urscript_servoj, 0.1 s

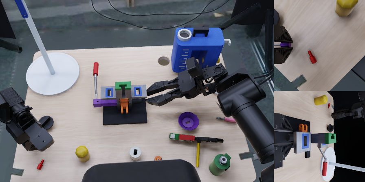R joints -36 -32 33 -69 -18 4 75, 521 -73 72, 0 88 -47, 100 0 0, 26. L joints -82 72 -100 -111 -17 -4 -75, 379 318 34, 4 6 -100, -66 75 2, 12. Camera 19 0 906, 54 -3 -84, -5 -100 0
servoj([-0.6265, -0.5638, 0.5805, -1.2116, -0.3092, 0.0735, 1.3149]) # right
rq_move(193) # right
servoj([-1.4381, 1.2487, -1.7372, -1.9352, -0.2952, -0.0731, -1.3052]) # left
rq_move(228) # left

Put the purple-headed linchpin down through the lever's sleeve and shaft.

rq_move(189) # right
servoj([-1.4939, 1.2702, -1.6826, -1.9349, -0.1972, -0.0824, -1.3453]) # left
rq_move(255) # left
